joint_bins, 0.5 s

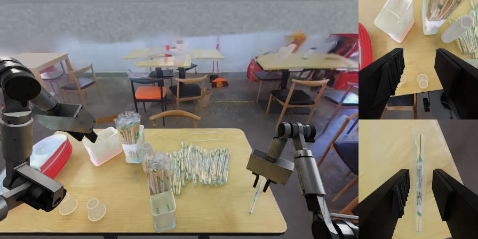R joints 140 -90 -57 -76 -8 116 27, 560 -344 22, 0 0 -100, -56 -83 0, 30. L joints 18 86 -86 -105 -21 140 -34, 582 318 281, 39 -7 -92, -17 -98 0, 41. Base. Camera 121 -2 660, 83 0 -56, -1 -100 -1

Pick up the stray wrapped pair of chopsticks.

126 127 129 128 128 125 129 106 128 128 128 128 128 128 128 143 128 128 128
